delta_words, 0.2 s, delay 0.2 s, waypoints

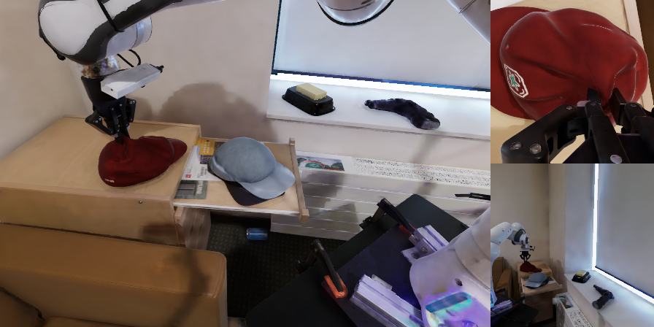R -300 360 521, 3 100 -1, -38 0 -92, 19. Camera 489, 4 63 77, 100 -6 0

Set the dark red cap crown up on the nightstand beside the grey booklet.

R left 6 down 3 away 7 tipleft 1 close 18
